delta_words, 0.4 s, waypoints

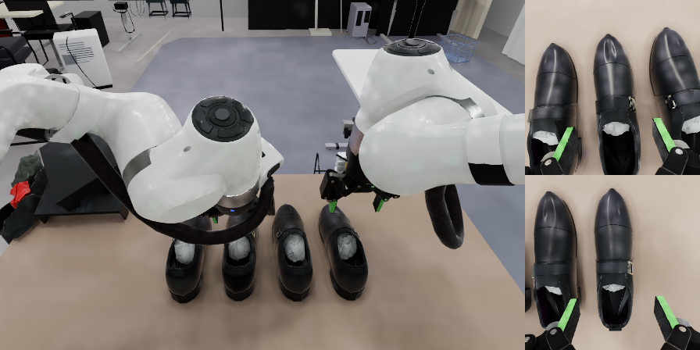R 188 466 467, 0 99 14, 100 0 1, 88. L -52 490 462, -1 91 41, 100 0 2, 87. Camera 628, 0 63 78, 100 0 0

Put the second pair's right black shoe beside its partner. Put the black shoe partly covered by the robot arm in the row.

R left 1 tipaway 0 L up 16 near 1 tipaway 0 open 1
